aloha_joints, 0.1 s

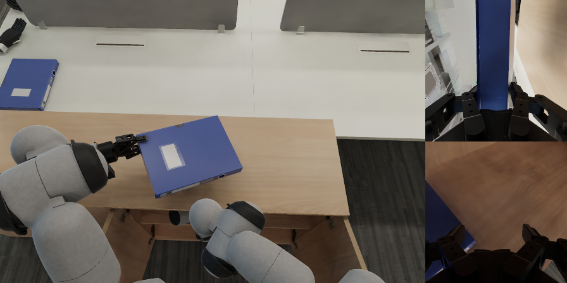R joints 54 96 -13 -68 -50 144 93, 470 47 69, 45 -48 -75, -64 -76 11, 85. L joints 21 37 14 -119 -82 78 -158, 524 298 571, 35 -94 0, 0 0 -100, 40. Camera 51 40 1504, 46 2 -89, 3 -100 0
[0.368, 0.643, 0.239, -2.082, -1.438, 1.358, -2.758, 0.47, 0.949, 1.672, -0.227, -1.190, -0.875, 2.505, 1.631, 1.00]

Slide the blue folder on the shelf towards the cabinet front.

[0.368, 0.643, 0.239, -2.082, -1.438, 1.358, -2.758, 0.00, 0.916, 1.672, -0.223, -1.191, -0.887, 2.567, 1.609, 1.00]
